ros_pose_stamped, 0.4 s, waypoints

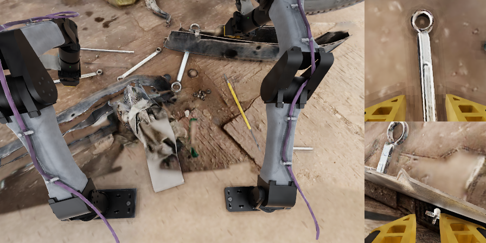R 597 -205 86, 38 43 -82, 19 -90 -39, 18. L 449 425 14, -5 52 -85, 98 18 6, 33. Camera 59 4 584, 33 -3 -94, -3 -100 2
right_pose: {position: {x: 0.5968, y: -0.2050, z: 0.0856}, orientation: {x: -0.952, y: -0.050, z: -0.212, w: 0.215}}
right_gripper: {position: 0.0178}
left_pose: {position: {x: 0.4491, y: 0.4253, z: 0.0142}, orientation: {x: -0.609, y: -0.745, z: -0.194, w: 0.190}}
left_gripper: {position: 0.0334}

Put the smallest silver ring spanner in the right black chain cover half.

right_pose: {position: {x: 0.5968, y: -0.2050, z: 0.0854}, orientation: {x: -0.952, y: -0.050, z: -0.212, w: 0.215}}
right_gripper: {position: 0.0177}
left_pose: {position: {x: 0.4480, y: 0.4231, z: 0.0088}, orientation: {x: -0.610, y: -0.748, z: -0.187, w: 0.183}}
left_gripper: {position: 0.0152}
